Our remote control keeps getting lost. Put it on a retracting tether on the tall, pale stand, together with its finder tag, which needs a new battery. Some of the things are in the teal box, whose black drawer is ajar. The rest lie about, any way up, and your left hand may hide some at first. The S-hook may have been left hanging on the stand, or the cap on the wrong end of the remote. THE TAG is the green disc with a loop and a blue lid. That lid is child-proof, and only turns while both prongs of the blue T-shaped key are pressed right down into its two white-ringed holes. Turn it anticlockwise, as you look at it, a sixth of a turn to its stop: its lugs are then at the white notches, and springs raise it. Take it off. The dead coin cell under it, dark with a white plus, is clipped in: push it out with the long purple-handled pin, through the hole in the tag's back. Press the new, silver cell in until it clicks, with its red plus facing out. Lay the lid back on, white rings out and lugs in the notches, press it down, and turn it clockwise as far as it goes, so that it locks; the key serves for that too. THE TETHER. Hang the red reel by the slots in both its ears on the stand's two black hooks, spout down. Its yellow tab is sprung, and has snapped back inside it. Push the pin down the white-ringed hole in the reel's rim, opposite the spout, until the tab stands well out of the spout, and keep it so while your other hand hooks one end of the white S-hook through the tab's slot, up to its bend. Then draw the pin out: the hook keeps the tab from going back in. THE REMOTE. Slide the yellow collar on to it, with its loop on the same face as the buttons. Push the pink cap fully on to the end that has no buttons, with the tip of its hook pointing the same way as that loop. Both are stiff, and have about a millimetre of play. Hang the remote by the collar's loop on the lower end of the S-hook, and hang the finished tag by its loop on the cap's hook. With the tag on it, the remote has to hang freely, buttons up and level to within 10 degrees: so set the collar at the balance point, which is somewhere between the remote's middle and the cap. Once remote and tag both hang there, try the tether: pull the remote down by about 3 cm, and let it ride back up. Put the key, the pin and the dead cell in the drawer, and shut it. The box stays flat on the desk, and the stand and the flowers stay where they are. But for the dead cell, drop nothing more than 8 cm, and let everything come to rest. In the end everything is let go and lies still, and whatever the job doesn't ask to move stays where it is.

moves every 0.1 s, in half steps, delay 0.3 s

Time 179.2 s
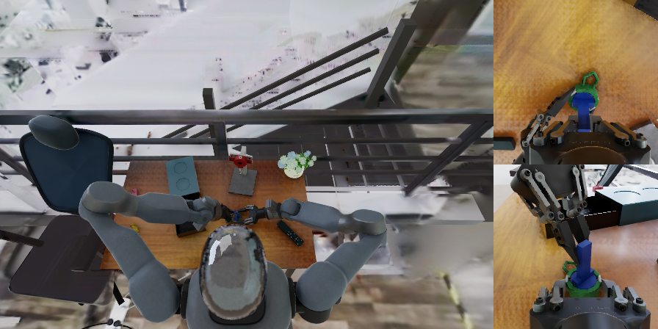C556 R478812382414551508509501600052e605724333 L481801382539586532437501577017e380681342

L494504499500532500490
L494504499498516500490
L494504499
L496504498
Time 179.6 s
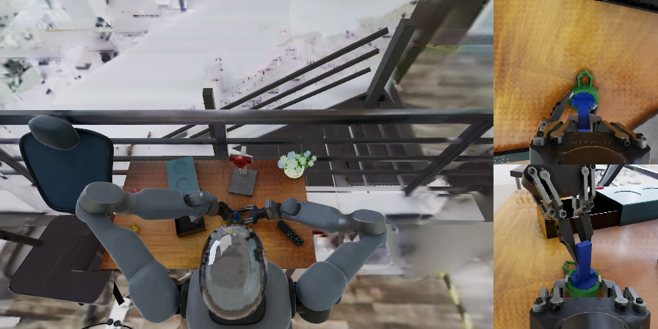C556 R478812382414551507509501600052e605724333 L481801381546586520460500592017e379680341

L496504498
L496504498
L496504498
L496504498
L496504498
L496504498
L496504498
L496504498
L496504498
L496504498
L498500500
L498498502500500504490
L498492502
L500488502
L500484500
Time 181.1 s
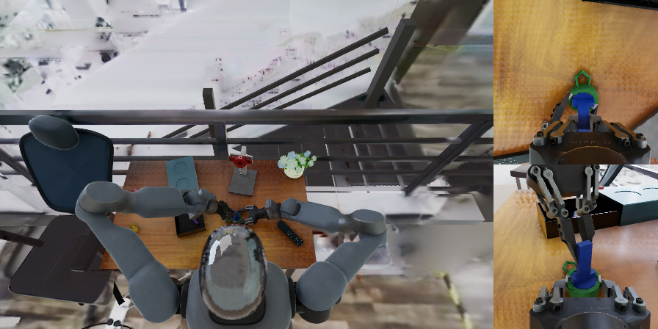C556 R478812382414551507509501600052e605724333 L481801381547586517464501593017e380679341

L500482502
L500470502
L502456502
L508466501
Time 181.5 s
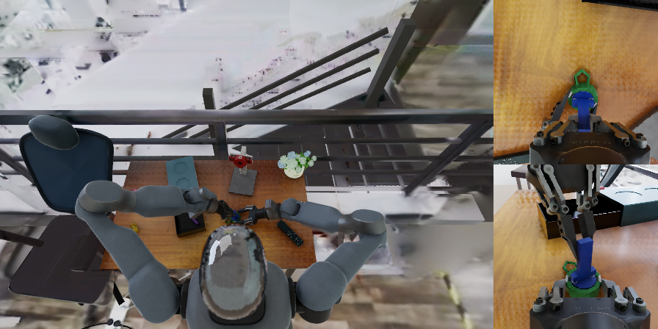C556 R478812382414550507509501600052e605724333 L480799381546587517464501593017e380678341

L508484501
L504496498
L504496500
L504496500
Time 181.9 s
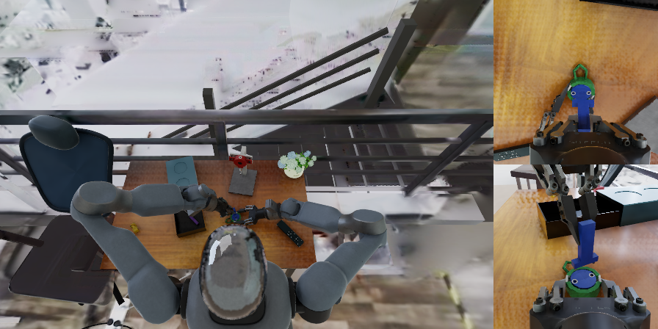C556 R478812382414551507509501600052e605724333 L480794382545587517464500593017e379675339

L504496500
L504496500
L502496500
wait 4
R500500500500500500515
R500500500500500500515
R500500500500500500513
R500500500500500500505
hold
